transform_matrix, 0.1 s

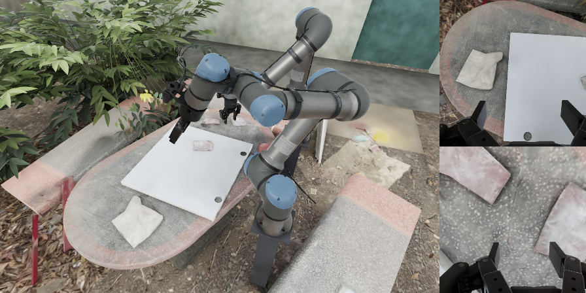R 393 -237 47, 0 0 -100, -59 -81 0, 61. L 377 365 415, 47 -2 -88, 1 -100 3, 88. Camera -5 951 982, 27 -69 -67, -93 -36 0
right matrix: 0.811 -0.585 0.001 0.393 -0.585 -0.811 -0.001 -0.237 0.002 0.000 -1.000 0.047; gripper: 0.061
left matrix: 0.885 0.014 0.466 0.377 0.025 -1.000 -0.017 0.365 0.465 0.026 -0.885 0.415; gripper: 0.088

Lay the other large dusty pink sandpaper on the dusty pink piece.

right matrix: 0.586 -0.811 0.000 0.346 -0.811 -0.586 -0.002 -0.307 0.002 0.001 -1.000 0.031
